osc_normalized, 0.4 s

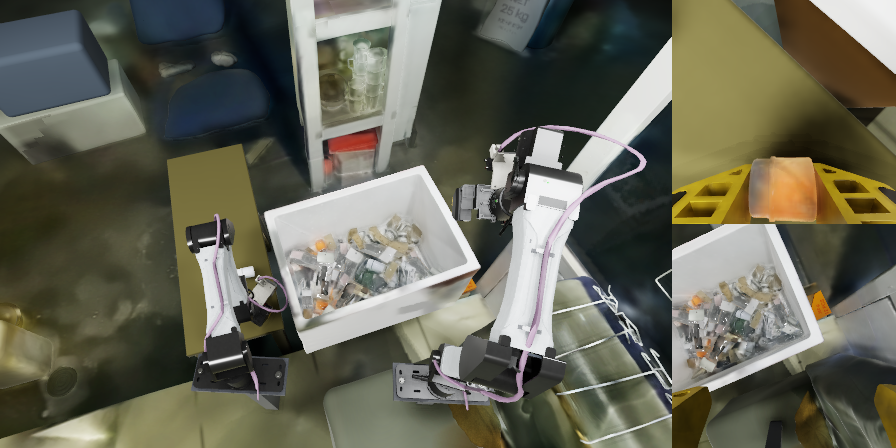R 274 -276 635, 45 -1 -89, -2 -100 0, 94. L 256 263 49, 41 -12 -90, -45 -89 -8, 31. Camera -157 3 1281, 51 2 -86, 4 -100 0

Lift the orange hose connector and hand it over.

[0.008, 0.044, -0.025, 0.020, -0.040, 0.059, -0.14, 0.015, 0.024, 0.494, -0.322, -0.050, 0.334, 0.48]
